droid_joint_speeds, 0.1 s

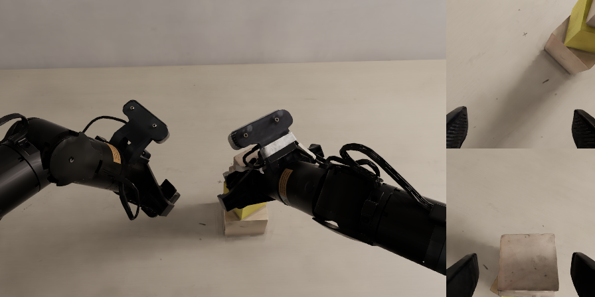R joints 55 77 -53 -32 31 44, 271 -47 217, 61 35 -71, 50 -86 0, 77. L joints -35 79 -56 -10 46 19, 264 109 190, 32 -31 -89, -70 -72 0, 85. Camera -8 0 684, 56 -1 -83, -1 -100 0

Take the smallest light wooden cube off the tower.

[0.01, -0.01, 0.00, 0.00, 0.01, 0.01, 0.22, 0.00, 0.00, 0.00, 0.00, 0.00, 0.00, 0.14]
